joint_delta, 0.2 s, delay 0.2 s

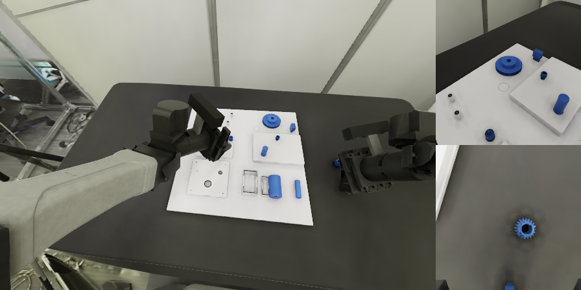R joints -9 111 75 -34 -8 -23, 387 -307 24, 35 9 -93, 26 -97 1, 39. L joints -16 115 68 17 30 15, 482 39 73, 60 -68 -43, -75 -66 0, 43. Camera 191 13 515, 54 8 -84, 8 -100 -4

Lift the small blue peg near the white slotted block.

R500457507501495499499 L499599646457500500499
